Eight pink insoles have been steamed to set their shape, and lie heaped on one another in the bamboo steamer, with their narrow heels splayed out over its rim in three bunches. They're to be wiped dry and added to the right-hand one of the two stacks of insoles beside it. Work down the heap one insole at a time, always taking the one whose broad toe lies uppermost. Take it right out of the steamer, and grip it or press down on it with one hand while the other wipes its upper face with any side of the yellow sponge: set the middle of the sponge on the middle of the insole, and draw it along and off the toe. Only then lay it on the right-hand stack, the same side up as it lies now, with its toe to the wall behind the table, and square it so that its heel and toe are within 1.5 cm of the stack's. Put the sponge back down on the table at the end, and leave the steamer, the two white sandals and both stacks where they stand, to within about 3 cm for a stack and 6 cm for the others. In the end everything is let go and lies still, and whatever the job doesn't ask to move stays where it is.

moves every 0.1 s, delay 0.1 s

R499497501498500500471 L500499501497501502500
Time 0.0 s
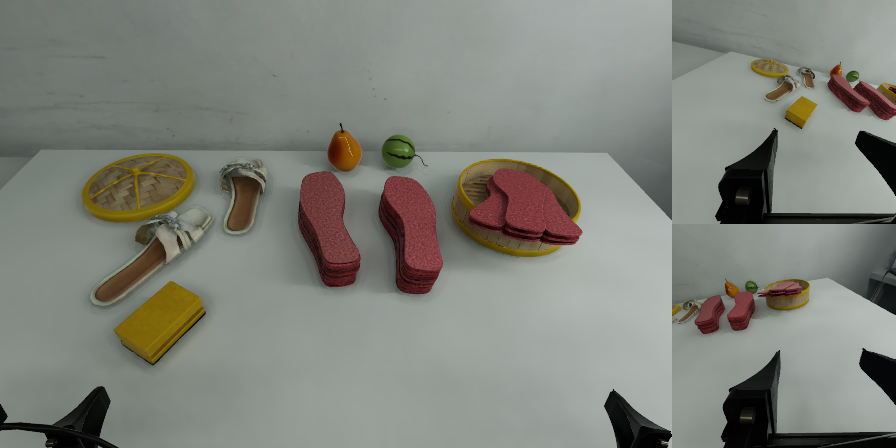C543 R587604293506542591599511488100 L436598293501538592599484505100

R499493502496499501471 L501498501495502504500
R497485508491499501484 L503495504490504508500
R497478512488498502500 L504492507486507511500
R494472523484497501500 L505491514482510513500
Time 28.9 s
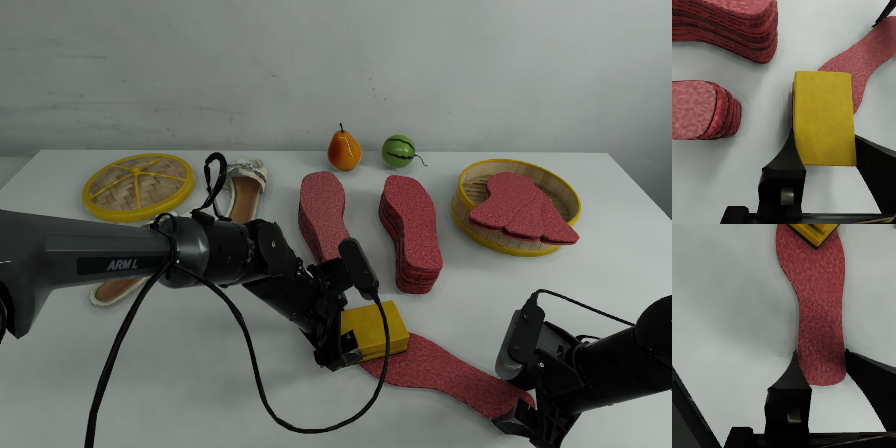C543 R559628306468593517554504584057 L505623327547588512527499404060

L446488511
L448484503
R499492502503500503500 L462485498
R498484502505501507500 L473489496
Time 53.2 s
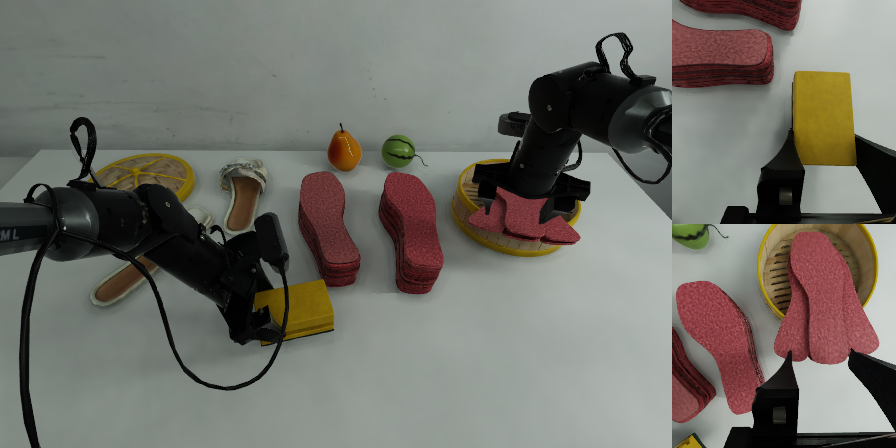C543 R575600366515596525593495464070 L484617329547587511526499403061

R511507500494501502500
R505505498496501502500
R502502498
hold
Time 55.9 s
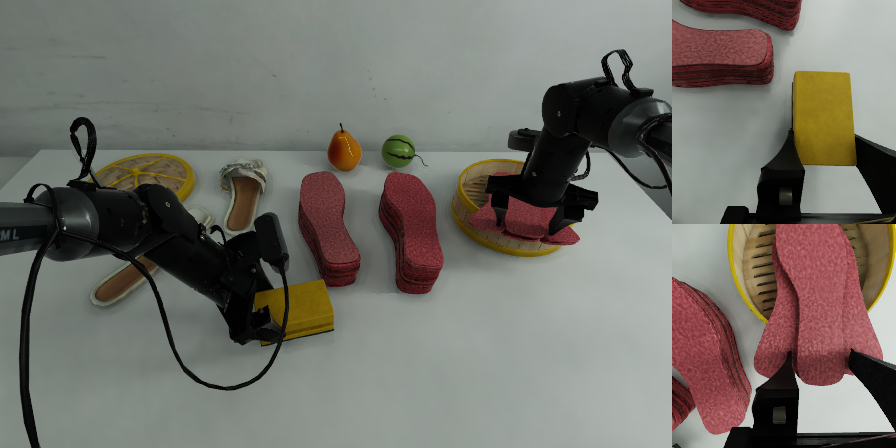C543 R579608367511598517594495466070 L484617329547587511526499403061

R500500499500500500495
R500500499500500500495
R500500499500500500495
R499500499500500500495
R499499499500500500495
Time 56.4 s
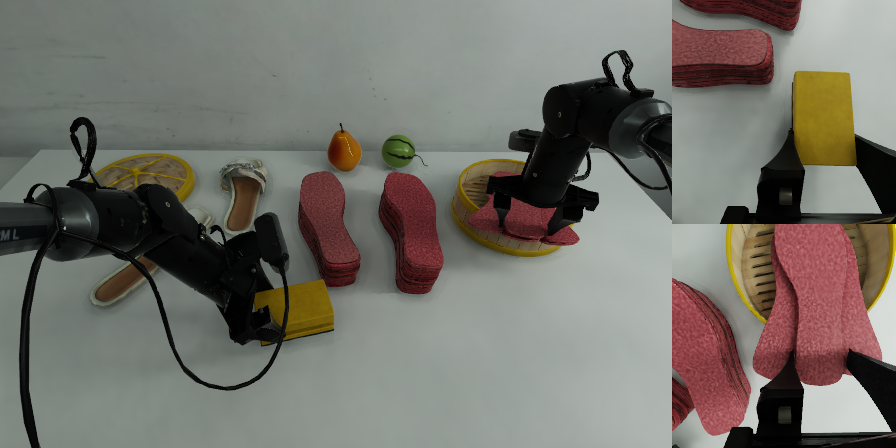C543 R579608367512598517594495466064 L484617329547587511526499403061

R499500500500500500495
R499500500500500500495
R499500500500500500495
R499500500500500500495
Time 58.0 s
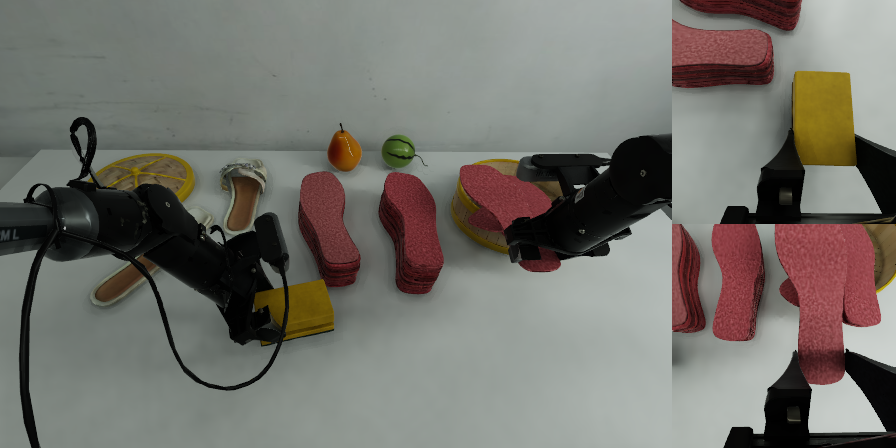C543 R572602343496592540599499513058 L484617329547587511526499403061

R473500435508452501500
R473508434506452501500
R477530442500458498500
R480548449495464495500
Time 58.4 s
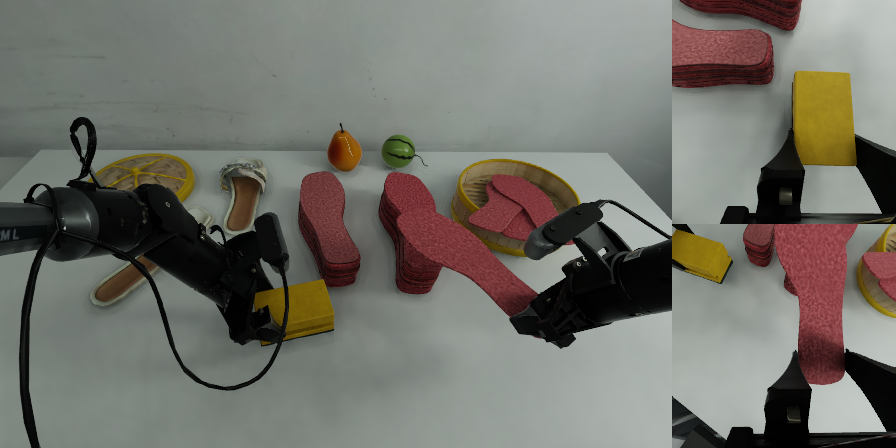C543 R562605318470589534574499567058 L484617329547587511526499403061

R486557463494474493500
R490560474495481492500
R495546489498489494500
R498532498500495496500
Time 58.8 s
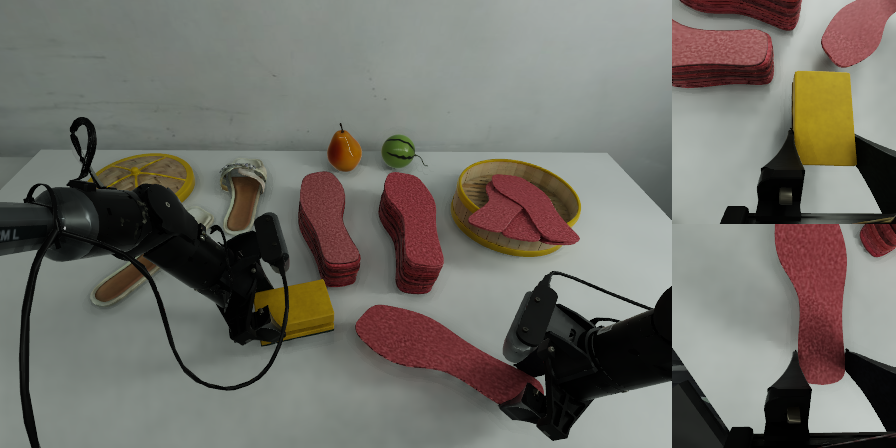C543 R559625306471594519555501583058 L484617329547587511526499403061

R498516503
R498507503
R498502502
R499501501
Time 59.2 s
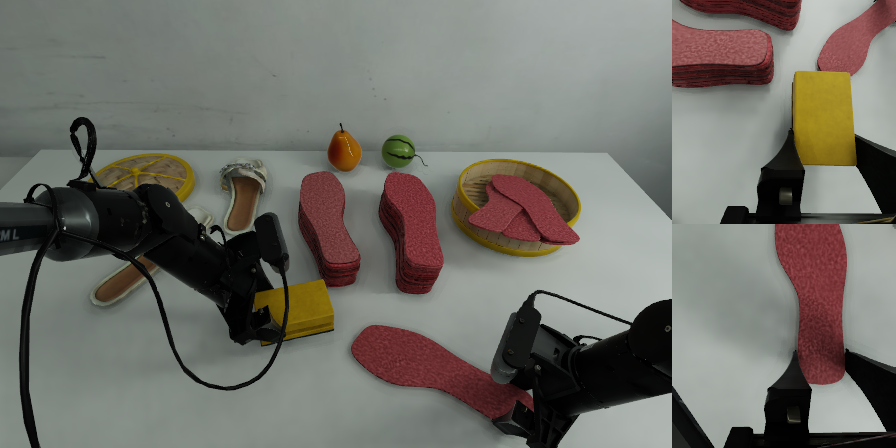C543 R559628306472594519555499584058 L484617329547587511526499403061

hold
hold
hold
hold
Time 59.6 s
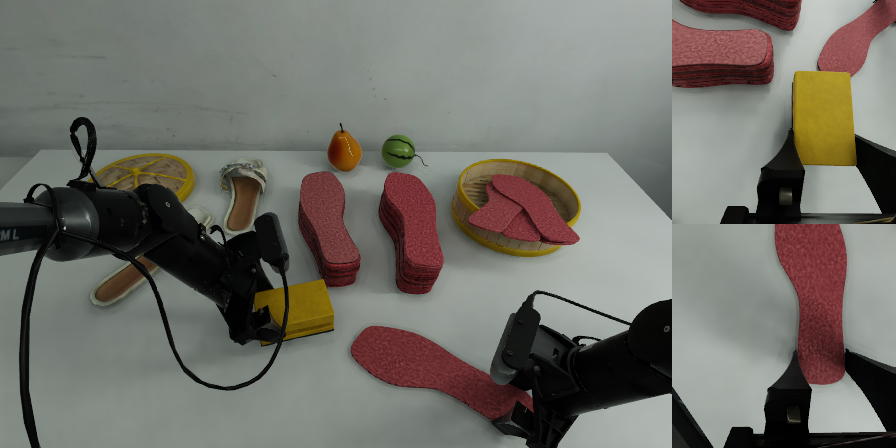C543 R559629306472594519554499584058 L484617329547587511526499403061

hold
hold
L507500498
L515500495
L537500489
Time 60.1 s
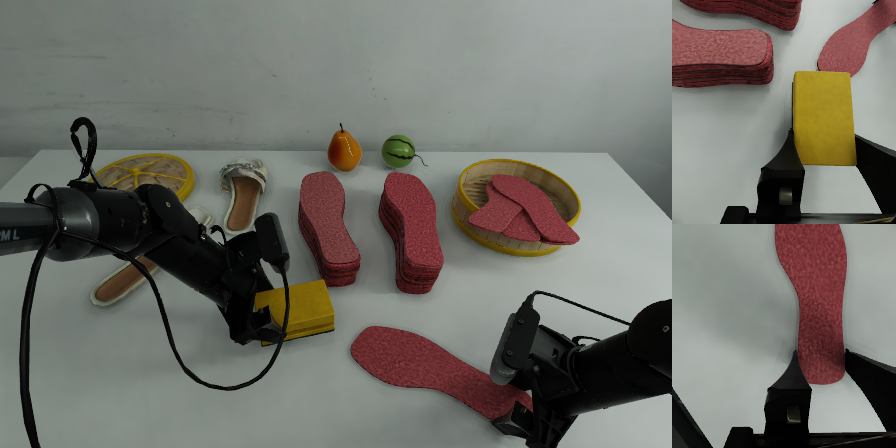C543 R559629306472594519554499584058 L486617328547587511526498403061

L555501484
L570501481
L577501481
L581502481
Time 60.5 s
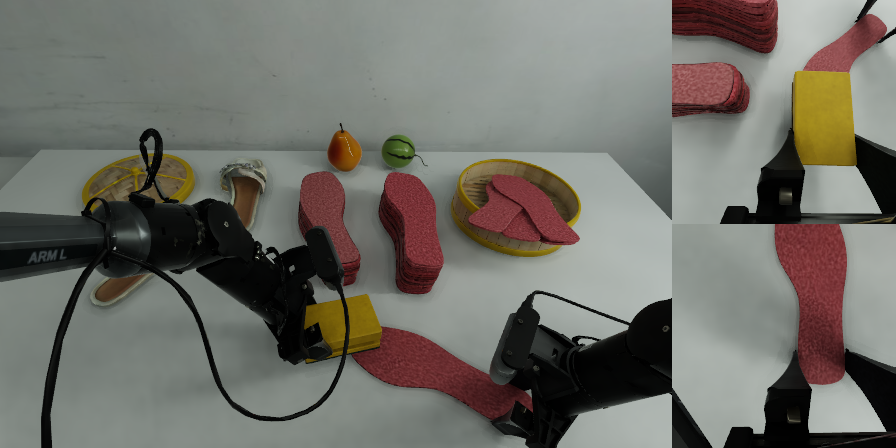C543 R559629306472594519554499584058 L506617321547588510524498403061

L581502480
L571506483
L561509487
L538516494
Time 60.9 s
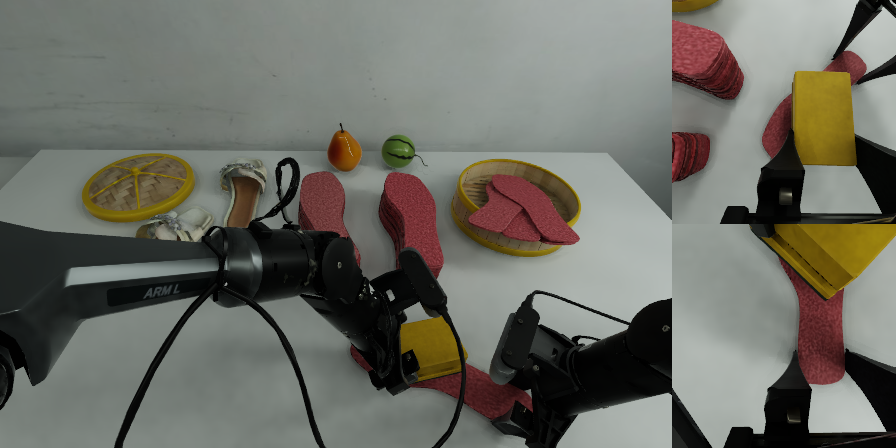C543 R559629306472594519554499584058 L530618314546588510524498403061

L520520499
L508518503
L504514504
L496509505
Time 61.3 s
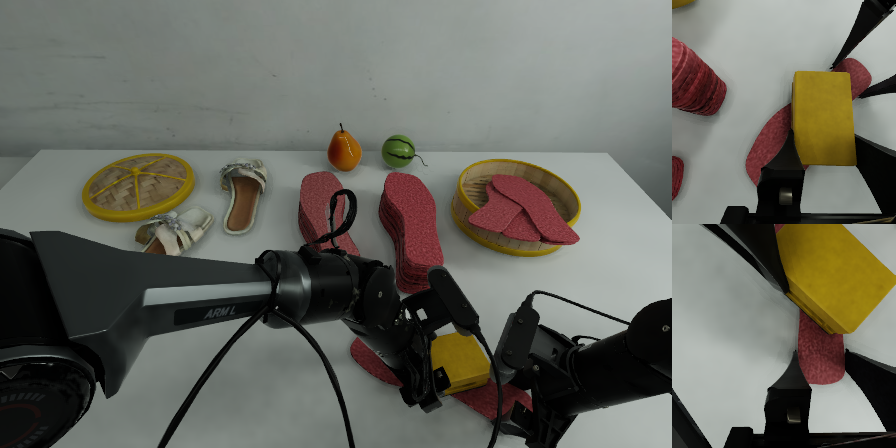C543 R559629306472594519554499584058 L535623313546588511526499403061

L489508507
L473507512
L457507518
L446508523
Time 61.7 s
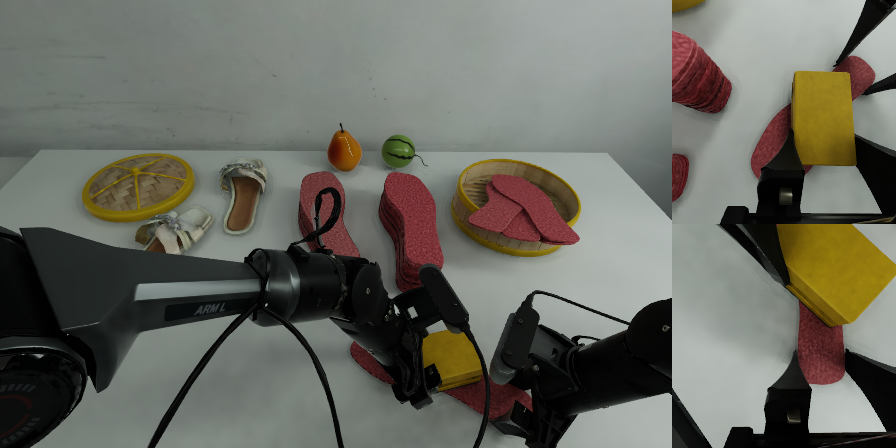C543 R559629306472594519554499584058 L531623315547587511525499403061

L442508524
L441508522
L441507520
L441504518
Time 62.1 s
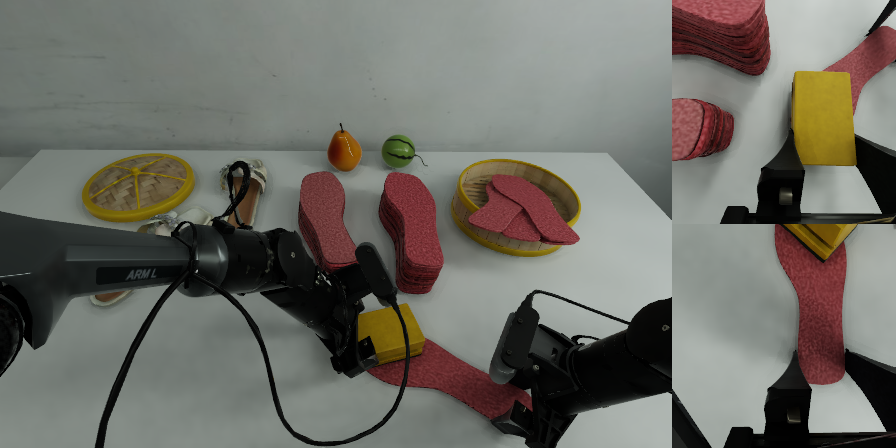C543 R559629307472594519554499584058 L510623326547587514527500404061

L440501517
L443492509
L448483502
R499493501502500503500 L463481497
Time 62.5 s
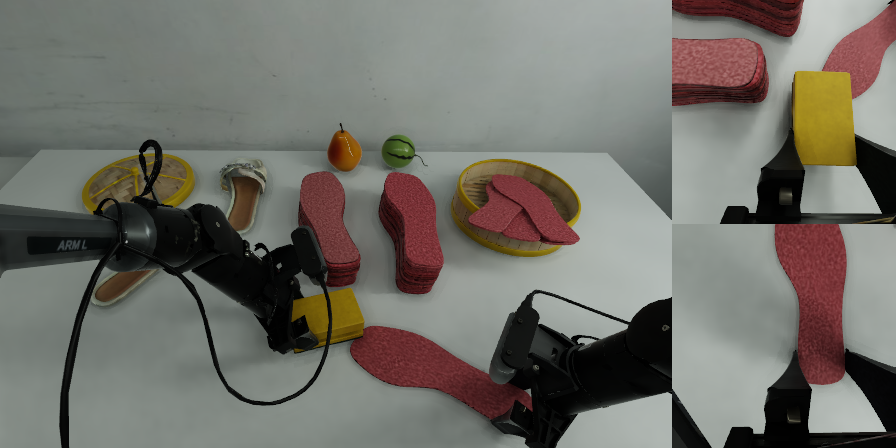C543 R559629307472594519554499584058 L493622330547588513528499404061

R499487501503500506500 L474484495
R495474509505505509500 L487492495
R492464515505509511500 L494498496
R488453528506516512500 L498501497
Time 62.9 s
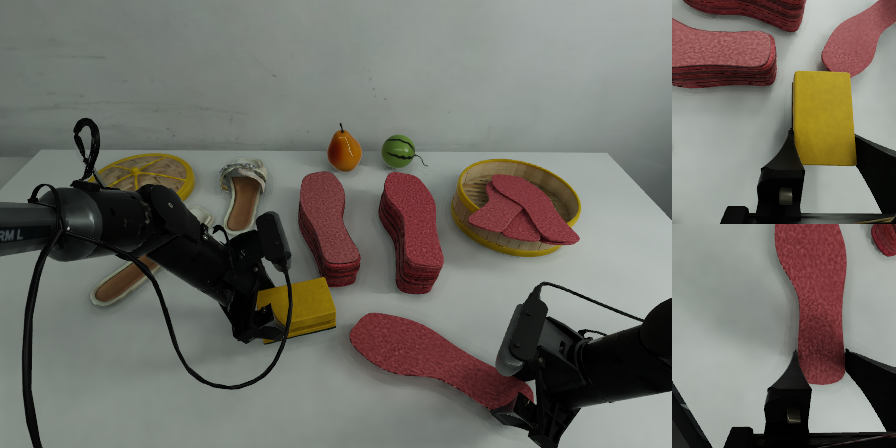C543 R557622309466591525557499582058 L485617330547587512527499404061

R485445538506522512500 L499501498
R481450549503530510500 L499501498
R478458555500534507500 L499501498
R477475558495536503500
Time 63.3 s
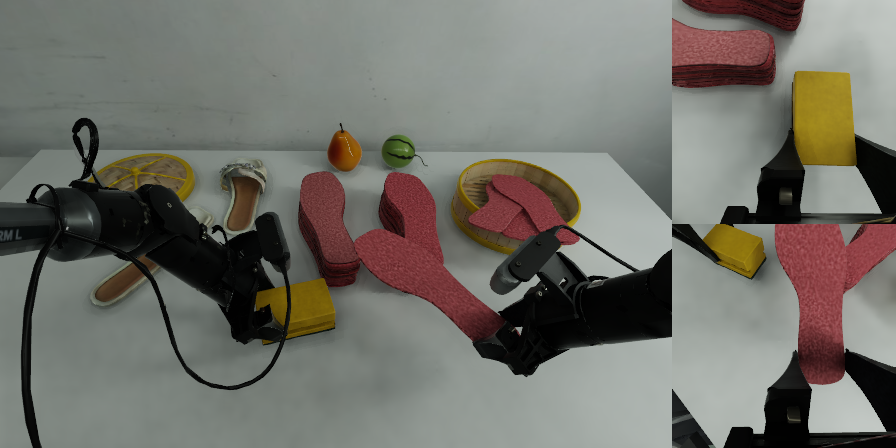C543 R552608322464585538575503566058 L485617330547587512527499404061

R486488545496528501500
R485495549494530499500
R482498555492532499500
R479500562490537500500
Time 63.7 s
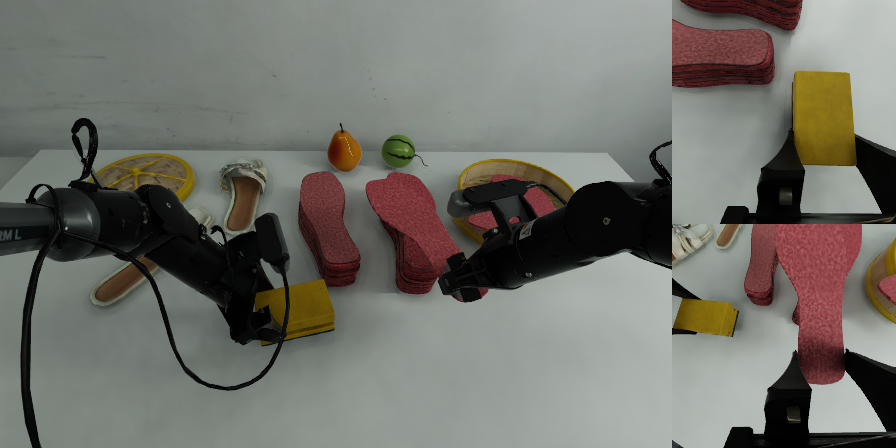C543 R544603341479589541595508530058 L484617329547587512526499403061

R483505553490533500500
R487510543491528500500
R494512524493517500500
R499511511496508499500
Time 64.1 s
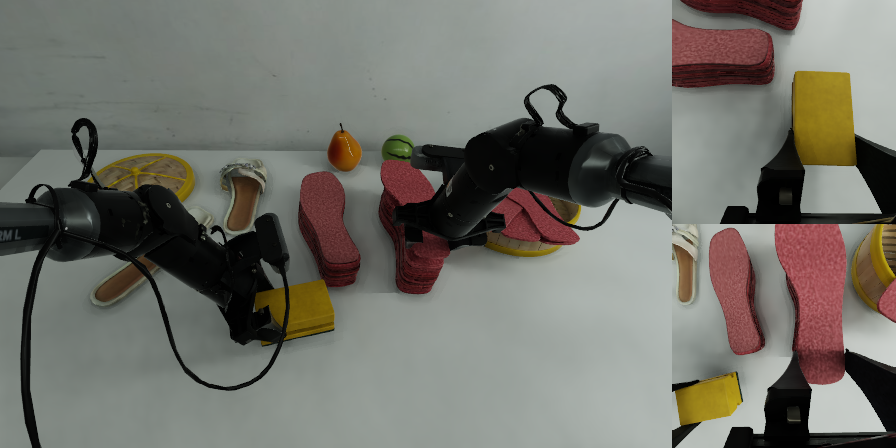C543 R538607357492593536599511496058 L484617329547587512526499403061

R501508503498502499500
R501505503
R501502503
R501499503
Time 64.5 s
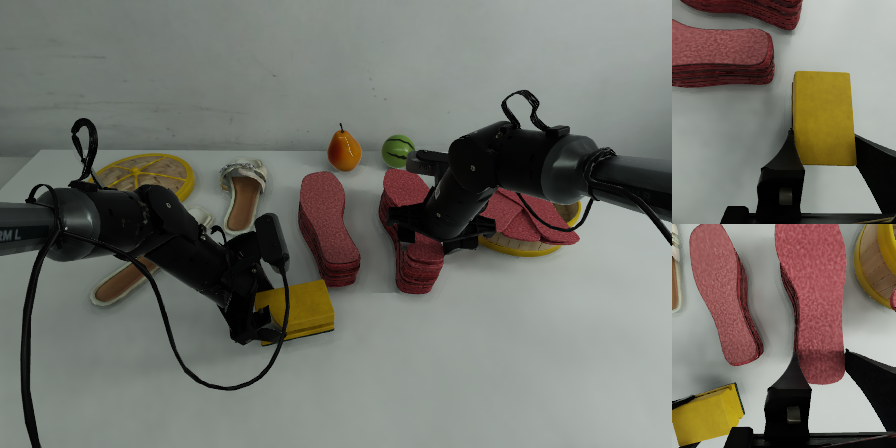C543 R537610357493594533599510494058 L484617329547587512526499403061

R501497503
R502497503
R501497503
R501497503
R501497502
R501497502
R501498502
R500498502
R500498501
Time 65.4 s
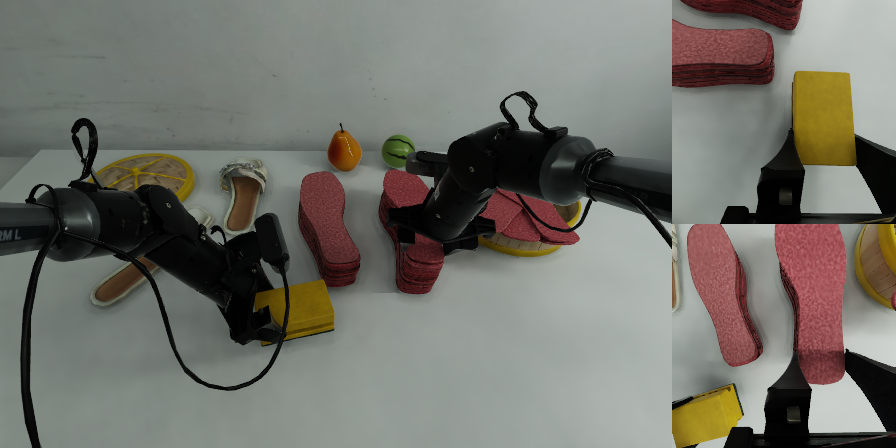C543 R538610357493594533599509494058 L484617329547587512526499403061

R500498501
hold
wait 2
R500498500499501500514
R500497500499501500513
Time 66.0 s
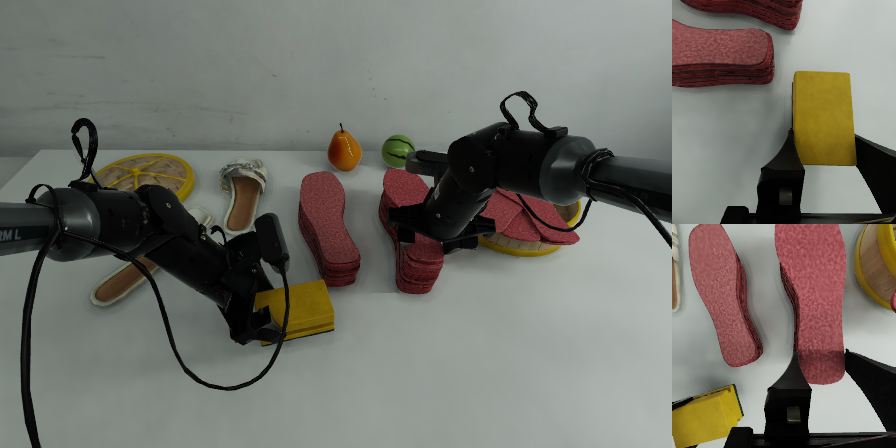C543 R537610357493594534599509494060 L484617329547587512526499403061

R501493499499500500508
R502490497
R516488498497500499500
R530487500496500498500
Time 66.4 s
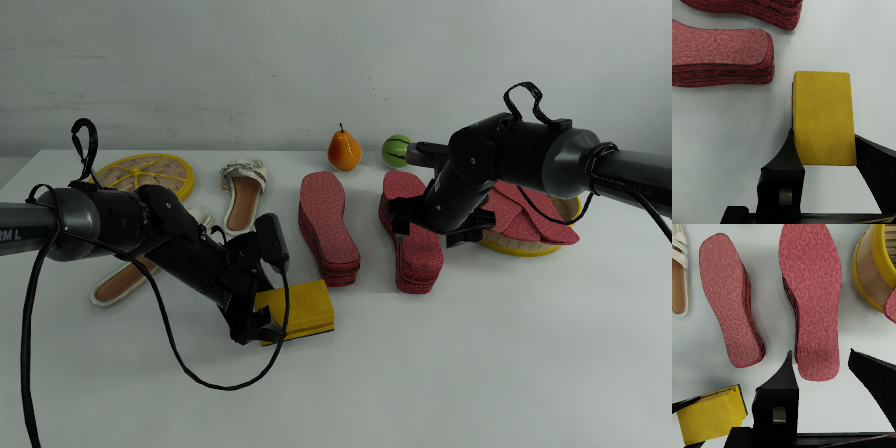C543 R538606358493593536599510495070 L484617329547587512526499403061

R551491503495501498500
R564495504494501498500
R572498505494500498500
R575500504493500498500
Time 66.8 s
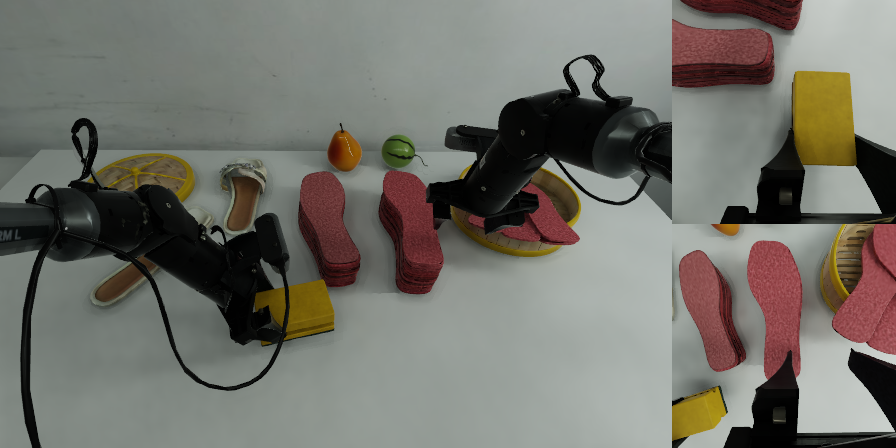C543 R557602362496594533600507493070 L484617329547587512526499403061

R574500504493499498500
R572500505493499499500
R561504504493499499500
R550508501493499500500
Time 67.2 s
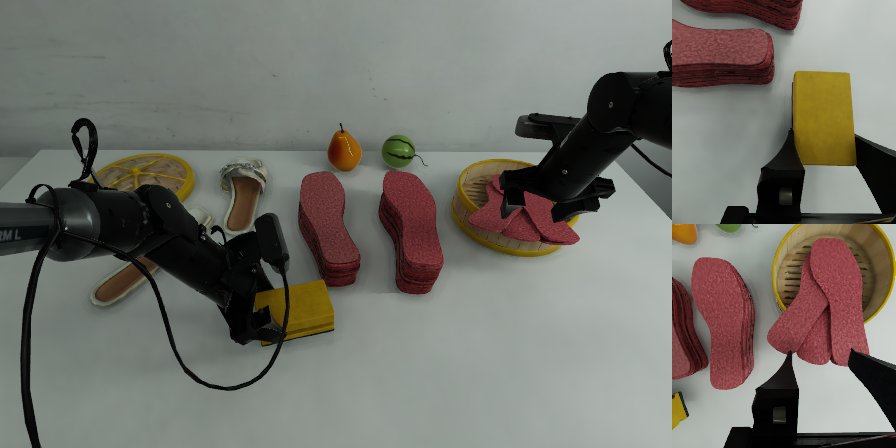C543 R580599365499595531600504492070 L484617329547587512526499403061

R532513498492499501500
R518517497491499502500
R507515496492499502500
R501512496494499502500
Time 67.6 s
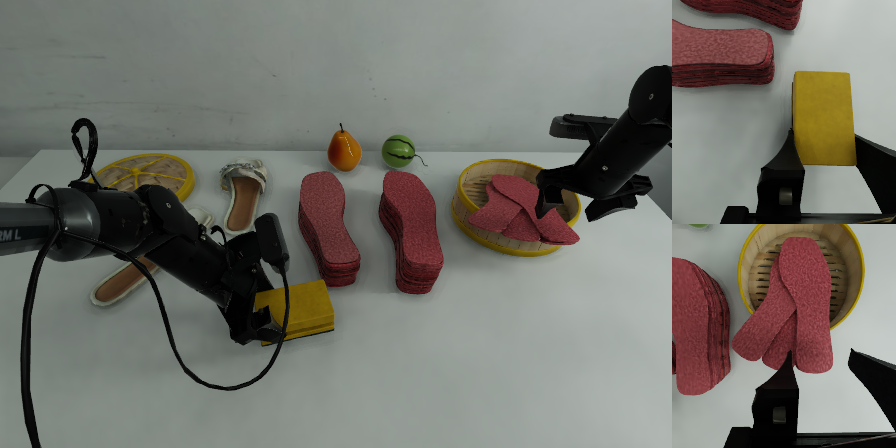C543 R592601366500597526600502492070 L484617329547587512526499403061

R498508496496500502500
R498507496497500502500
R498507496496500502500
R498507496496500502500
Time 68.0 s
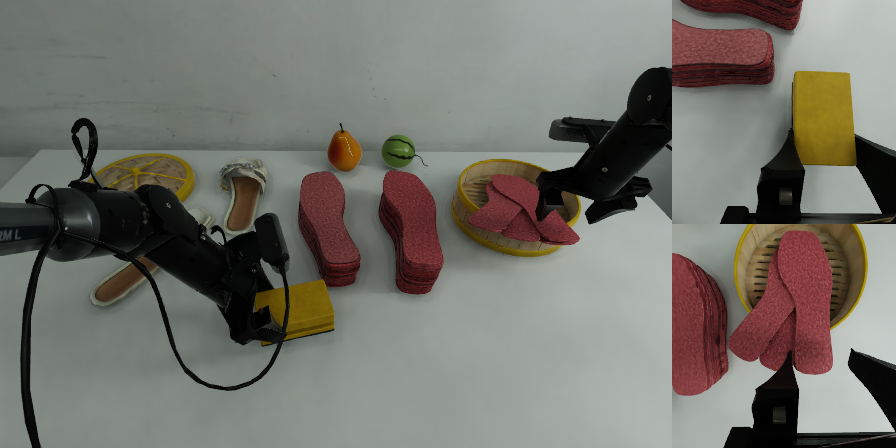C543 R592602366500597524600502493070 L484617329547587512526499403061

R498506496497500502500
R499504497
R500502498
R500502498
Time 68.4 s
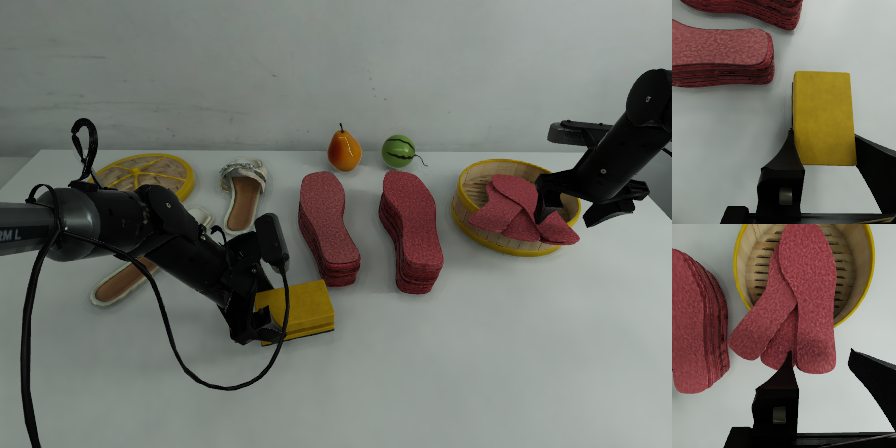C543 R591603366498597522600504493070 L484617329547587512526499403061

R500502498
R500502499
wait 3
R500506500
R500512501499500501500
R500516503
R500517506
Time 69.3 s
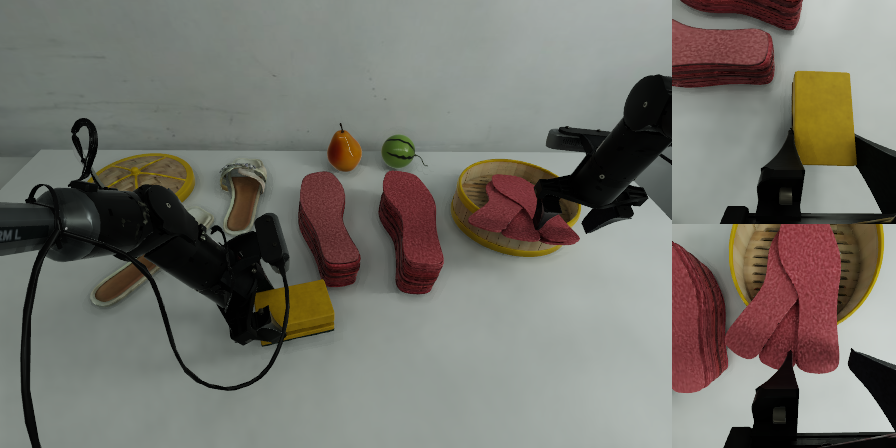C543 R591606365497598520600504493070 L484617329547587512526499403061

R500511506
R500504506
R500500505
R501500504
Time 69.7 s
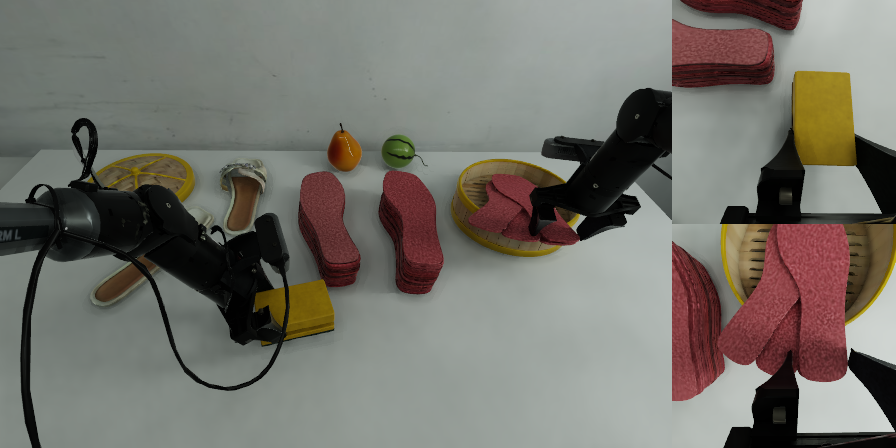C543 R591609365497598520600505493070 L484617329547587512526499403061

R500500504
R500500504
R501500503
R500500502
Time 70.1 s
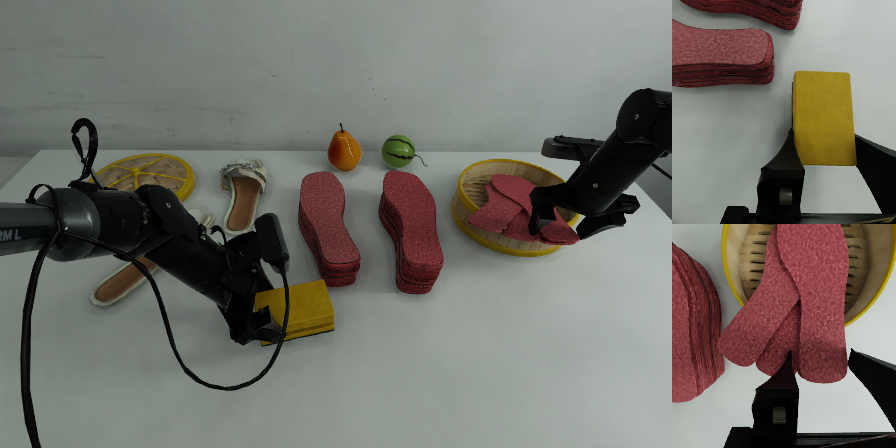C543 R591609366497598520600505493070 L484617329547587512526499403061

hold
hold
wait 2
R500500500499500501495
R500500500499500501495
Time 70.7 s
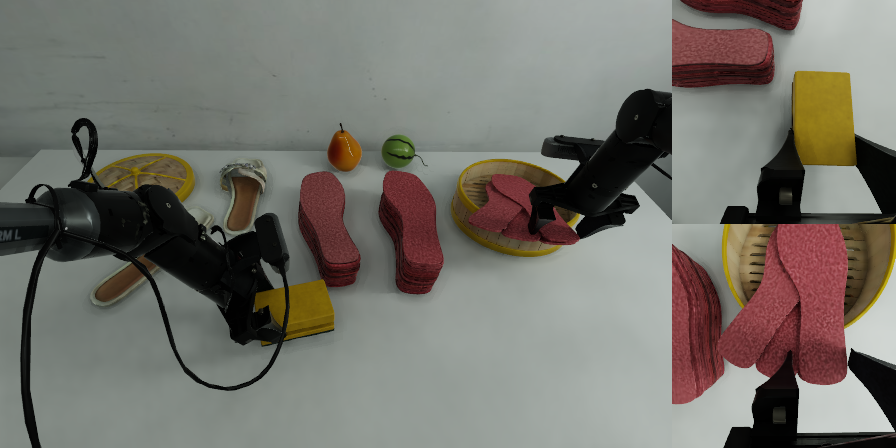C543 R591609366497598521600505493069 L484617329547587512526499403061

R500500500500500500495
R501500499499500500495
R501500499499500500495
R501500499499500500495
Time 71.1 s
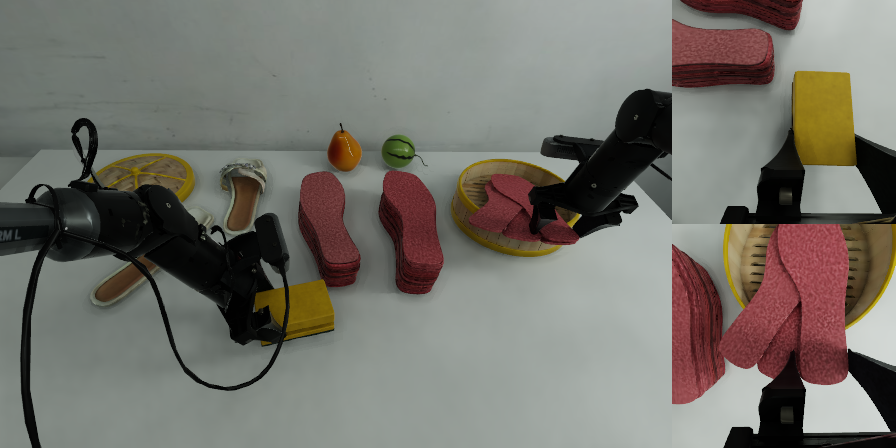C543 R591609366496598521600505493063 L484617329547587512526499403061

R501500499499500500495
R501500499500500500495
R501500499500500500495
R501500499500500500495
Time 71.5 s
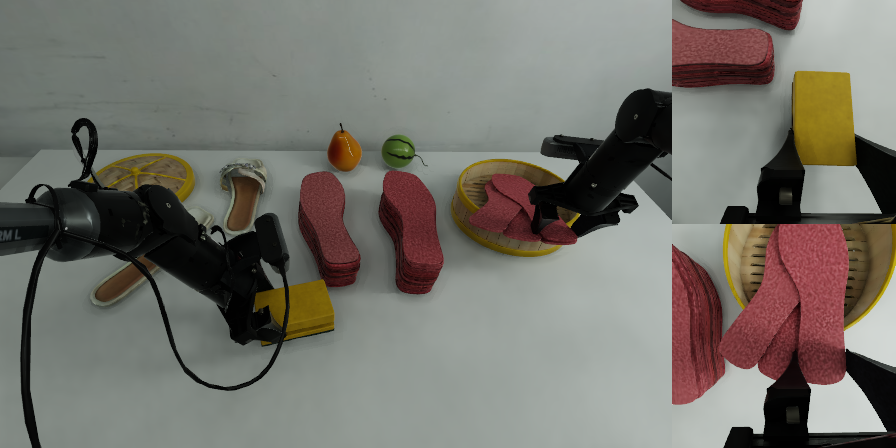C543 R591609366496598521600505493058 L484617329547587512526499403061

R500500499500500500495
R500494499504500499507
R500488498508500498500
R498479494515497497500
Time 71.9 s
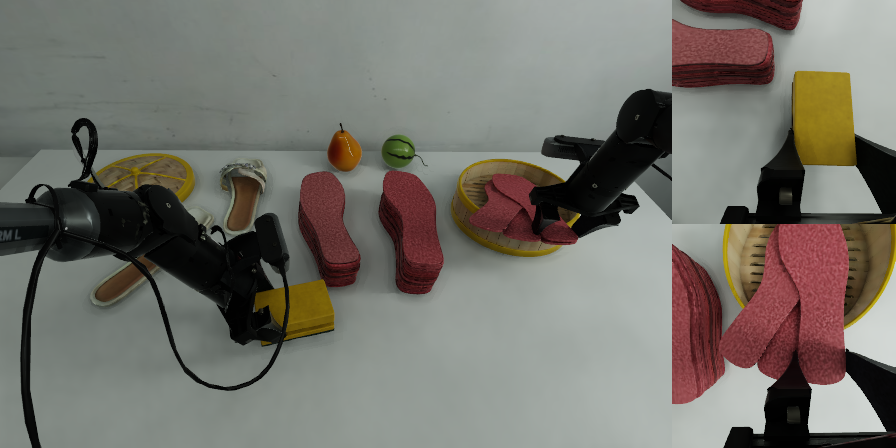C543 R591609365497597522600505493058 L484617329547587512526499403061

R495470492522493497500
R486473482521482498500
R477481472516473500500
R469490457512464501500
